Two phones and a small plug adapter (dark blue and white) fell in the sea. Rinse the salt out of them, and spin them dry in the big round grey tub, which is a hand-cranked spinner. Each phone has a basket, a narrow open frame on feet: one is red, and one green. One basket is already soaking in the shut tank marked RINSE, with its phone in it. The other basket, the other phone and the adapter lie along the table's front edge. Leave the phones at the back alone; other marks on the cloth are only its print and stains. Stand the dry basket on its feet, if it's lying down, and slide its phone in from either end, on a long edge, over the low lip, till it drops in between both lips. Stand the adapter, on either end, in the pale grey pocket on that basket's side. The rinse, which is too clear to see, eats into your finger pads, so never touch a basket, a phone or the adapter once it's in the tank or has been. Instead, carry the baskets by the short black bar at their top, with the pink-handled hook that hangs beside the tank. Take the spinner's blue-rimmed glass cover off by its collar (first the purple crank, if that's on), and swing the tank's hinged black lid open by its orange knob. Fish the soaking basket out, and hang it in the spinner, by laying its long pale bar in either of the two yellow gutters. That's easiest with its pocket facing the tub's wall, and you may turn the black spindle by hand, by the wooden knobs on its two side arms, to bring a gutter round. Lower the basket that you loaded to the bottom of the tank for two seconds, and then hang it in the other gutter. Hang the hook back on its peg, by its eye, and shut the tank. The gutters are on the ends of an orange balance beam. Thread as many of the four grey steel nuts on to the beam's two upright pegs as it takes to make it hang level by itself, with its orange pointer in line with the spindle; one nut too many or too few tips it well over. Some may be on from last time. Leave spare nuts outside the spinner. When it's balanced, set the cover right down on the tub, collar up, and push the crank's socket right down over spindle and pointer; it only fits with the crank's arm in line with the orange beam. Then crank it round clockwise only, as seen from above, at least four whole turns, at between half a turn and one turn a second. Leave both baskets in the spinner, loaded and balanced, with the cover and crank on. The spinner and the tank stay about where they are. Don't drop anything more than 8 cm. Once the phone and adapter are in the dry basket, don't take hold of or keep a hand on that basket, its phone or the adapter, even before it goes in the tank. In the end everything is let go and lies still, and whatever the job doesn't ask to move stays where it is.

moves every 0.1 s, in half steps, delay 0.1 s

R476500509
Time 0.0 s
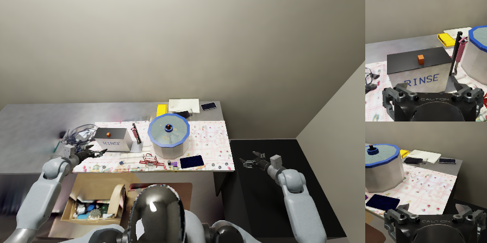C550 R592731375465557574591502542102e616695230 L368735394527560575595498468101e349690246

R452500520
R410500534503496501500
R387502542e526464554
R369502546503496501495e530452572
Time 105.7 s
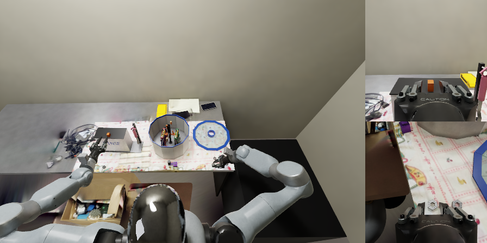C550 R553791386450585517532500595027e612667310 L369732412505521598600499495039e351659269

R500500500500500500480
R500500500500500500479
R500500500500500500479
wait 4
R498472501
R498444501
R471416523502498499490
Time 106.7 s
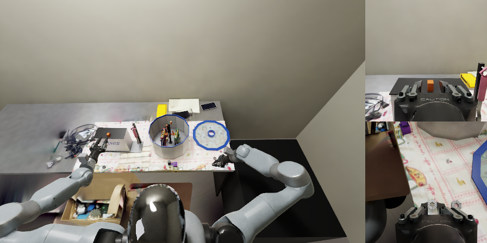C550 R552787386450585517532500595021e611665309 L369732412505521598600499495039e351659269

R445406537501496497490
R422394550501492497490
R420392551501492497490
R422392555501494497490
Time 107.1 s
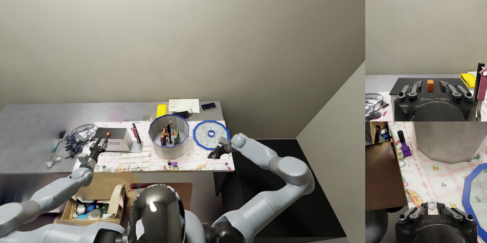C550 R541769393451586514529501596021e608658311 L369732412505521598600499495039e351659269

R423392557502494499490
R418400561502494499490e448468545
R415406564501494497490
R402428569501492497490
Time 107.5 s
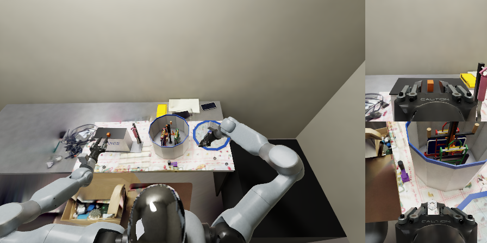C550 R524748404451586512525501597021e597650321 L369732412505521598600499495039e351659269

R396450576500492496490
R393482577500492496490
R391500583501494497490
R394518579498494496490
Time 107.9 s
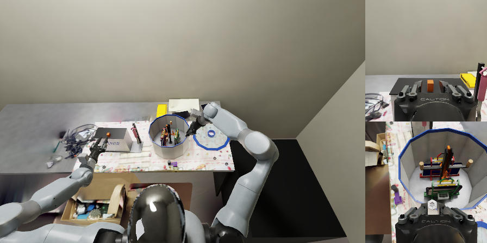C550 R501740419452587509518500598021e577648335 L369732412505521598600499495039e351659269

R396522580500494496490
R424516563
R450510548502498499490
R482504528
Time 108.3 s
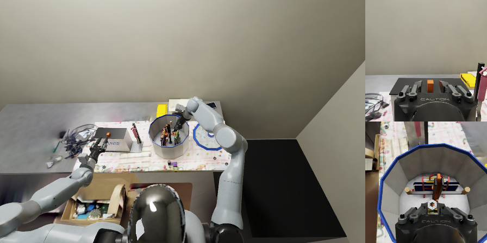C550 R482743431454588506513501599021e555655347 L369732412505521598600499495039e351659269

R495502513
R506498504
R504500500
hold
